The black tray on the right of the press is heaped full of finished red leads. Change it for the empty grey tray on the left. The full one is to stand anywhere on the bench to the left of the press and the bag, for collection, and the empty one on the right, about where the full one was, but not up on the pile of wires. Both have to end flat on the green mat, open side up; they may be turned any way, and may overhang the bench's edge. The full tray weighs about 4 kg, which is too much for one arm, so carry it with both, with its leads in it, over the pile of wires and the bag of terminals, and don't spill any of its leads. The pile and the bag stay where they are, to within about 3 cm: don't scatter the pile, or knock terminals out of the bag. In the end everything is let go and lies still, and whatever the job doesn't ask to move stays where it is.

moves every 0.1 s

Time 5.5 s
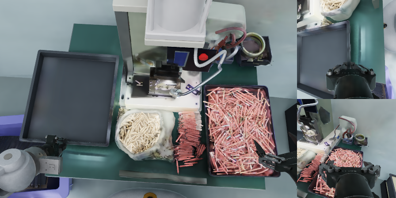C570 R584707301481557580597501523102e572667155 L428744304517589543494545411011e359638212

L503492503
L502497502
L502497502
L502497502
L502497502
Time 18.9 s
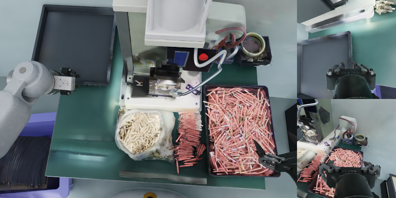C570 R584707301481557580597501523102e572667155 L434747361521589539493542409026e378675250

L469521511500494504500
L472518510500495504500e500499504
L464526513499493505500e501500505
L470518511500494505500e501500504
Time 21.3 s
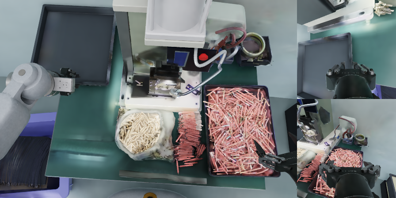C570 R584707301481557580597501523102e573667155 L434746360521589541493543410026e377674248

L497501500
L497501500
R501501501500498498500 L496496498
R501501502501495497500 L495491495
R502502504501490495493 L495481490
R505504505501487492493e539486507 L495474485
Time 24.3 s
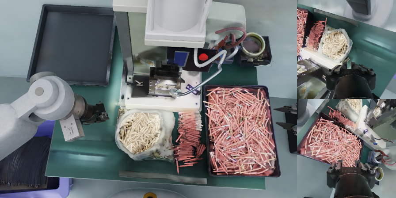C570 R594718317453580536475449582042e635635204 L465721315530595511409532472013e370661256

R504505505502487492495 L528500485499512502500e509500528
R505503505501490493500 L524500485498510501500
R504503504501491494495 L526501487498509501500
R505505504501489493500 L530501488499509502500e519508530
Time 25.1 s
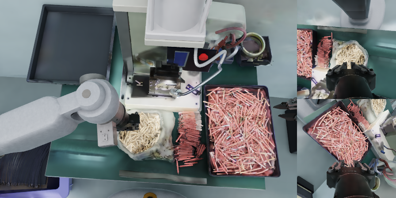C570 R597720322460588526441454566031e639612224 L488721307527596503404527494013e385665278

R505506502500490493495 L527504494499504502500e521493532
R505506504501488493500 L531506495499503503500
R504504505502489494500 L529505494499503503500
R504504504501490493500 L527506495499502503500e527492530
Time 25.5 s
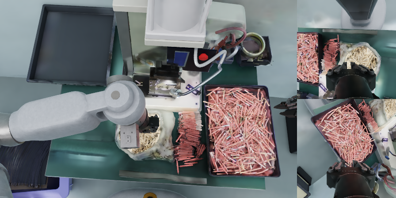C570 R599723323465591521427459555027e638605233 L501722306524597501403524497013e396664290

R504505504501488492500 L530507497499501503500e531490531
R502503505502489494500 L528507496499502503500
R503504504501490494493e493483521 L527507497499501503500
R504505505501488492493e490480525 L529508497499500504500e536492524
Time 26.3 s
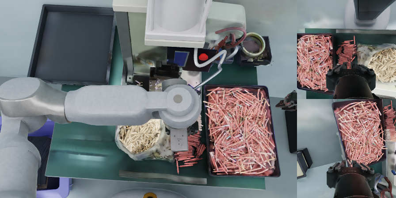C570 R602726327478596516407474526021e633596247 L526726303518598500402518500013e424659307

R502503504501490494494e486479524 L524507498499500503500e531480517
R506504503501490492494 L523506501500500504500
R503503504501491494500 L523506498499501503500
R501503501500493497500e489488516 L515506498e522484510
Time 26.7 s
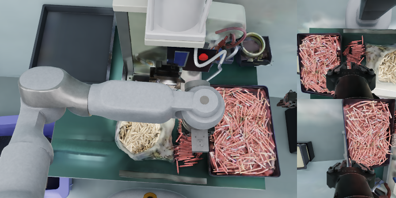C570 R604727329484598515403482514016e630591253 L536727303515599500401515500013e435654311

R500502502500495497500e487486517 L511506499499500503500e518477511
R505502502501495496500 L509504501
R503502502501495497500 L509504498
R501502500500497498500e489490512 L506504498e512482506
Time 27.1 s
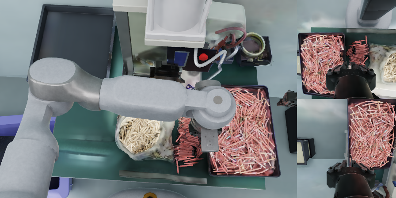C570 R604728330487598515401486506015e626588258 L541728303514599499401514500013e442648314

R500502501500498498500e487487515 L505504497e512476508
R502501500500497498500 L503503501
R501501500500497499500 L503504498500500502500
R501501500500498498500 L504504497e513486504
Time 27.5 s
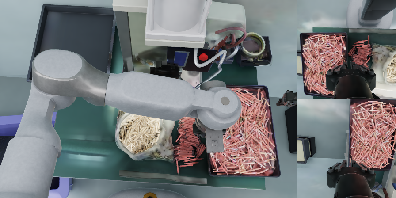C570 R605728330488598514401488503015e623585262 L543728303513599500401513500013e445642315

R501501501500498498500e490491510 L504503497e512482504
Re491492509 L501502501
L498503498
L497503497
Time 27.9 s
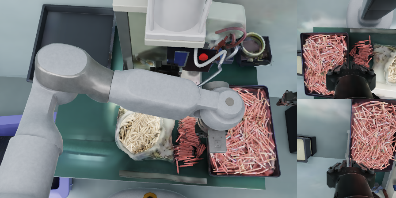C570 R605728330489598514401489501015e621583265 L544728303513599500401513500013e448638316

L498502497
L498502497
L498502498
L499502498
L499501499
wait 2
R499507500 L501507498500501501500
R497514499 L502514496
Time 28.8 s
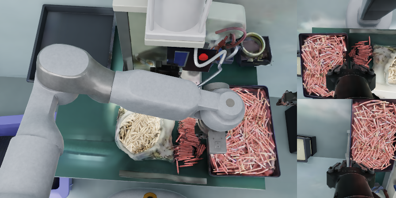C570 R605730330490598514401489501015e621584266 L544731302511599499401511501013e449639316

R495523498 L503522494499502500500
R494526499 L503525495
R496518498e494508515 L501517497e506503499
R497514499499500499500e494506512 L502512499e506500499
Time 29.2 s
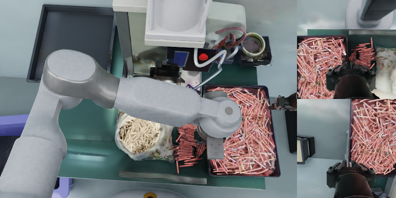C570 R603738330490598514401489501015e620588271 L545739300511599498401511502013e450642315

R499514500 L503512503
R498516499 L502515502
R499514499 L501513500
R499510500 L501509500
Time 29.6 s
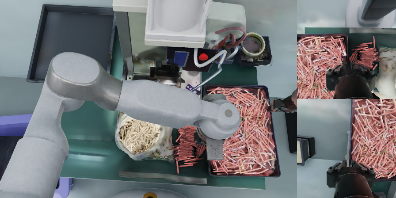C570 R603744330490599514400490501015e619592274 L546744300511599498401511502013e452644314

R499508500 L501507501
R499507501 L501507501
R499506500 L501507501e501510497
R498506500 L501506500e501511496
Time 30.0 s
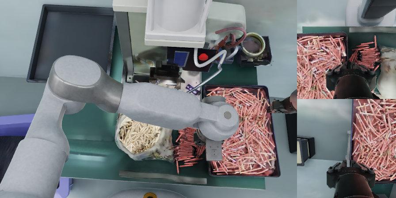C570 R603746330491599514400490501015e618594275 L546747300511599498401511502013e452646314

R498506500 L501505500
R496503500500500501493 L502502502
R495501499500500501493 L503500502
R496500499500500500488 L503500502501500500488
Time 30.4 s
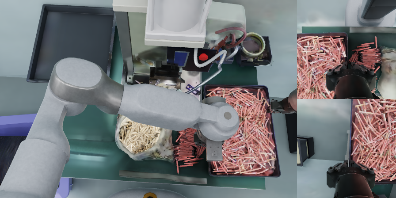C570 R601747330490598514401489501006e618594276 L546747300511599498401511502009e452647313

R498500500499500500492 L502500501501501500488
L500500501500500500495
hold
hold
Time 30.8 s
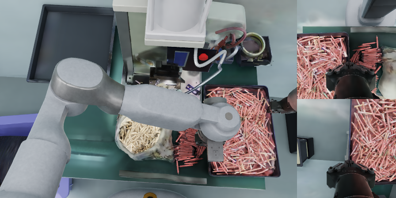C570 R601747330490599513401490501004e618594276 L547747300512599499401512502004e453647313

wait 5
R500498500 L499497501
R500496500 L499495501
R500492499 L499491501
R500488501 L501488500
R502482503 L504481500
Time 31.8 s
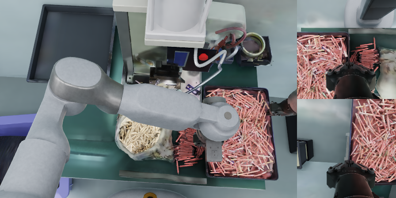C570 R600746327489599511401489502004e618593275 L545746299510599497401510502004e452647313

R503477507 L506475502
R503471506503499499498 L506469501
R503469504 L507466499
R503466502 L507463496
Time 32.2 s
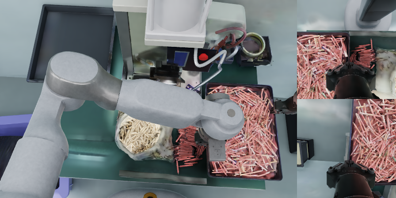C570 R600737326489599512401489502004e620586269 L545737298510600498400510502004e451642315

R503465501 L507462495
R502465499 L506462494
R502467498 L506464492e504471506
R502471495 L506468490e506470506
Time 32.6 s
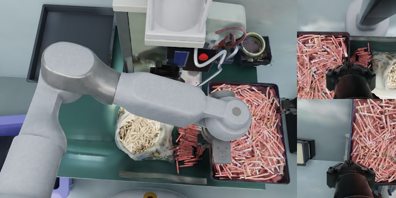C570 R600726323489599512401489501004e621580262 L545727295510599497400510501004e451636316

R502475494e494478485 L506473490
R502484499e493484494 L506483493
R502491503 L506489497
R502494507 L506492502
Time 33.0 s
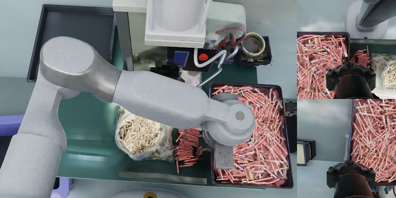C570 R600722319489599512401489502004e619575258 L545722292510599498401510502004e452632317

R502494507 L506492502
R502494507 L506493501
R501496505 L505495501
R500498503 L503497500
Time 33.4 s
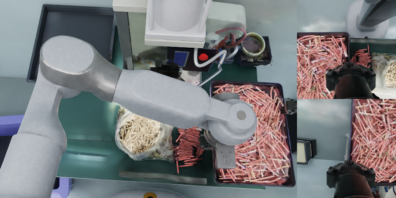C570 R601720321490599513401490501004e619574258 L546721292511599498401511502004e452631317

R499499502 L501499500
R499499502
R499499502
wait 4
R497499495 L497499496500501500498
R494499489500501500498 L494499491
R488499479499502500498 L487498483500502501498
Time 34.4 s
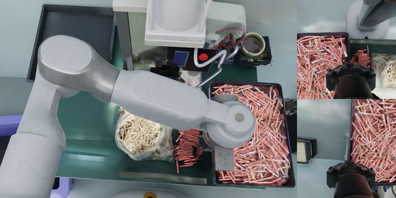C570 R599719319491599514400490502003e619573256 L544720290511599499401511502004e451630317

R483500473499503501498e498491491 L481498478500503501498e493484502
R477500472 L475499477500503501498e489481503
R474499474499502500498 L473499479500503501498
R471499478 L470500482
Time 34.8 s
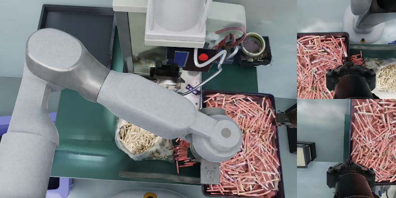C570 R592719311491599514401490505004e618570254 L536719284510599499401510505004e448626318

R469499481 L468500484499502500498
R467499487500500501498 L467500489
R466499489e499502506 L467500491500502501498e475486499
R465501492e498505511 L465501493e475484498
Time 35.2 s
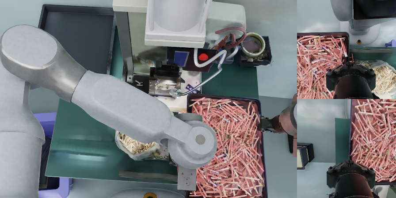C570 R580718307492599514401491506003e617569256 L524718280511599499401511507004e437623318

R464502493 L465501495
R464502496 L465502496
R465501496 L466502497
R465501496 L466502497
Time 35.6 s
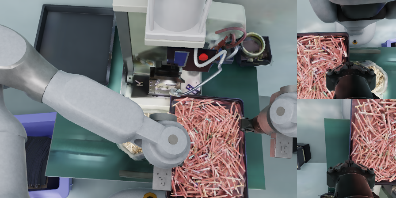C570 R566718307491599514401490507003e612570264 L509718281510599499401510507004e422619316

R465502497 L465502497
R465502497 L465502497e467487488
R465502496 L466501497e467487487
R465501496e488509521 L466501497
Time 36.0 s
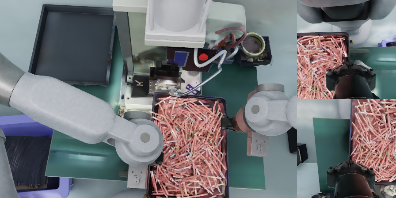C570 R552718308491599514401490507003e606571274 L496718281510599499401510507004e408615312

R465501496e488510521 L466501497
R465502496 L466501497
R466502497 L467502497
R467502497 L468502497
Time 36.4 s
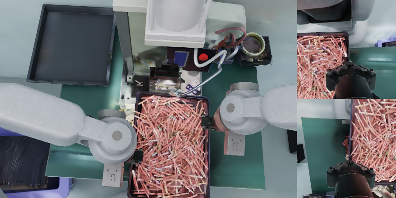C570 R539718309491599514401490507004e599573282 L483718282510599499401510507004e393613303

R467501497 L468501497
R468501497 L469501497
R469502497 L470501497
R468502497 L470501497
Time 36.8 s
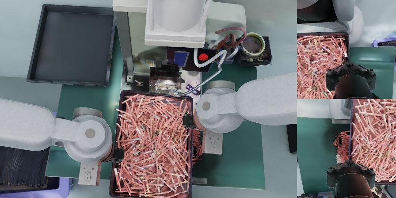C570 R527718309491599514401490507004e591575290 L470717283510600499401510508004e378611291

R469501496 L470501496
R470501496e486513515 L471501496
R470501497e488516515 L471501496
R469502497 L471501496e475510455
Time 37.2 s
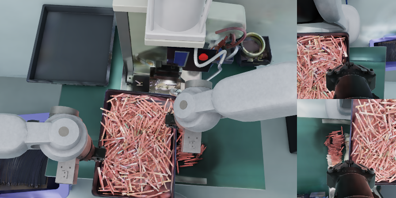C570 R515718310491599514401490506004e584579296 L458717284510599499401510508004e366612274

R469502497 L471501496e477512454
R470501497 L473501496
R470501498e490521513 L474501496499499500498
R470501499499498501497e493525513 L475501495499498500498
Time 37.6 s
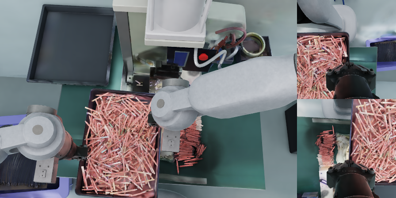C570 R504718311492599514401491506004e577584301 L447717285510599499401510507004e358616255

R469501499499497501497 L475501494499497500498
R469501500499496501497 L476501492498496500498
R470501501499495501497e489522511 L477502491498495500498
R471501502499494501497e493527511 L479502491499495500498
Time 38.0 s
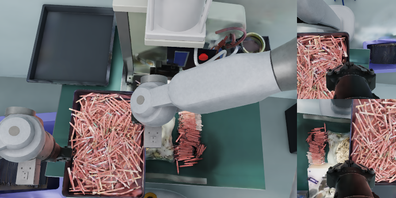C570 R492718313491599514400491500004e571590305 L437717283510599499401510501004e355620238

R469501502499494501497 L479501491499494500498
R470501503499494501497 L480501492499494500498
R472501503499495502497e491524508 L482500493499495501498
R474502503499496502497e497530508 L483500495499496501498e502495479
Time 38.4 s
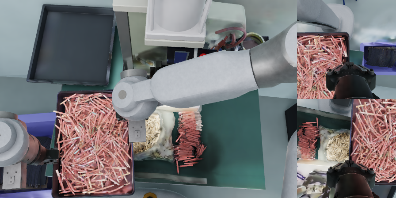C570 R481718316489599513401490492004e566597308 L428717282509600500401509493004e355623224

R474503501499496503497 L482500495499496501498e502492482
R475504500499497503497 L483500495499497501498
R477503500499497503497e495525505 L483500496499497502498
R477503500499497503497e498530505 L483500497498498502498
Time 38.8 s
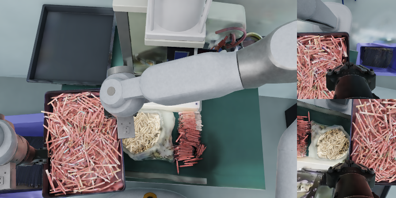C570 R472719318486598513402487488004e563605310 L421716282506600501401506489004e356621217

R477504499498498503497 L483500497498498502498
R479503499498498503497 L484501497499498502498e501490493
R482502499499498503497 L487501496e501487496
R485502499e498518502 L490501496498499501498
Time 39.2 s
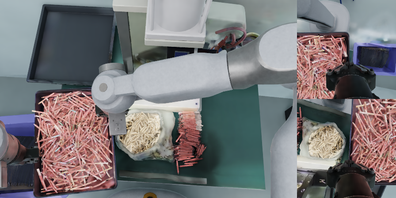C570 R465721319483598511402484486004e560611311 L415715282504600501401504487004e356618214

R490501498e501518501 L494501496
R491501497 L495501496
R492500497499498502497 L495502496499500501498
R491500497 L495502496e500490501
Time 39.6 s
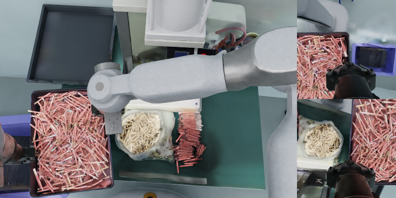C570 R462721320482598511403483485004e559615312 L413715282503600500401503486004e356617213

R492500498 L496502496e500489502
R492500497 L495501496498499501498
R491500498e499510500 L495501496
R493501497499499502497e501511500 L497502496
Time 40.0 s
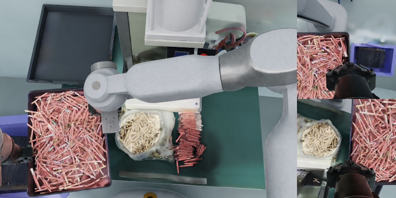C570 R460721320481598511403483485004e558616312 L411715282501600500401501485004e356615213

R495500496 L498502496
R497499496 L500502496e500494501
R498499496 L500502496e500494501
R498499496 L500502496
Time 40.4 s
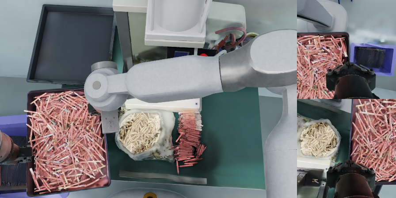C570 R460722320480597511403482485004e558617312 L410715282501600500401501485004e357614213

R498499496 L501502496
R497499497 L501502497
R498499498 L500501498
R498499498 L500501498
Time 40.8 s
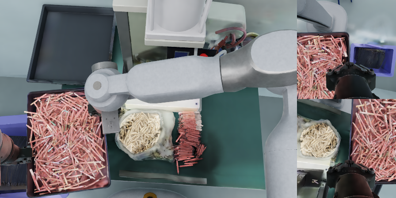C570 R460722320480597510403482485004e559618312 L410715282501600499401501485004e356614214

R498499499
hold
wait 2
R499502500 L500502501
R499504500 L500504501
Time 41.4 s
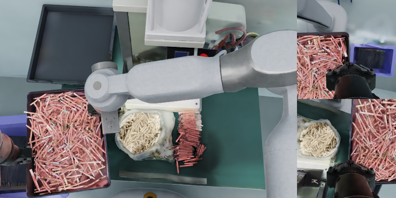C570 R459722320480597510403481484004e558618312 L410716282501600499401501485004e356613214

R500509499500501500498 L499509501500501500498
R501514497500502499498 L499513502500502500498
R501519497499503499498 L498517502499503500498
R500522497499503500498 L497520503499503499498e497493516
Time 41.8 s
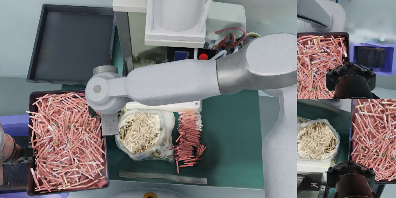C570 R459727320480597511403481488004e558622312 L409721283501600499401501488004e356614217

R500525497500503500498 L496523504499504499498e497493518
R500526497500503499498 L496524504499504500498
R501527496499504499498 L496525504500504500498
R501527495499504500498 L496525503499503500498
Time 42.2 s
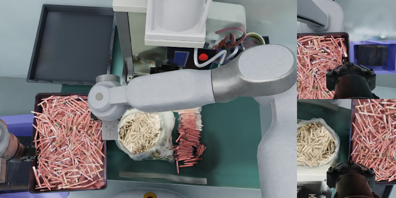C570 R459735320481597512402481492004e557630311 L407730286501600500400501494004e355612223

R500524496500503500498 L496523503499503500498
R501523497500503499498 L497521504500503500498
R501519496 L497518502499502500498
R500516496499502499498 L497515501499502500498
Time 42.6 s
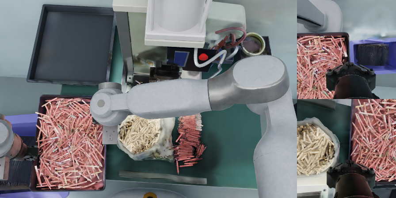C570 R459745319481597513402481497004e557639310 L405739288501600499400501498004e355614229

R500510498 L498513501500501498498
R500506498 L499511499500500496498
R500504498 L499510498500500496498
R500504497 L499506497e500495504
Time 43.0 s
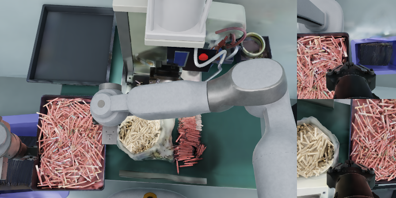C570 R458746319481597513402481498004e557641309 L405743288505600500400505499004e355614230

R501504497 L500505497499500498498e500495505
R501505497 L500506498
R501505497 L500507498500500497498
R502505497 L500506498
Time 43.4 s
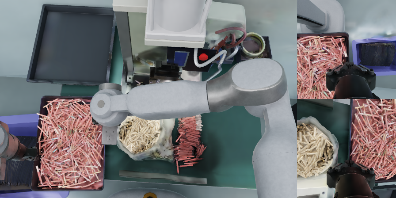C570 R458746319480597513402480498004e557641309 L404745288508600499400508499004e355613231

R502505497 L501503498
R502505497 L501502498
R503505498500500499514 L499501498499500500514
R505505498500500499510 L498501498499500500511
